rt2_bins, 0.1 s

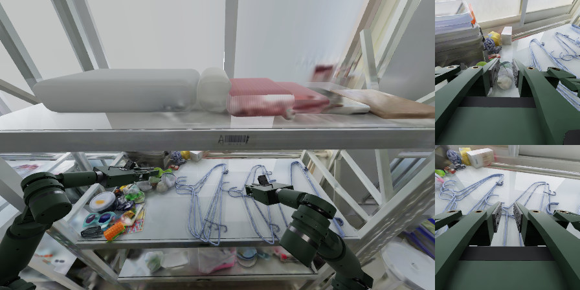R 533 -144 126, 72 18 -67, 23 -97 0, 23. L 600 290 152, 72 -41 -57, -49 -87 0, 26. Base. Camera 107 0 622, 83 0 -55, 0 -100 0

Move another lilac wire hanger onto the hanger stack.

0 128 128 128 128 128 128 182 128 128 128 128 128 128 176 128 132 128
